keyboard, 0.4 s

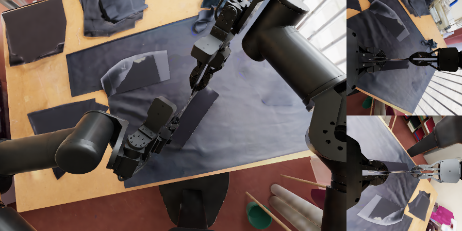R 14 585 168, -36 79 -49, -80 1 60, 9. L -66 579 53, 29 87 40, 82 -1 -57, 9. Camera 815, -11 99 11, 99 11 0

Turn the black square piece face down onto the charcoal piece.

R> a1 x9 L> w1 x9
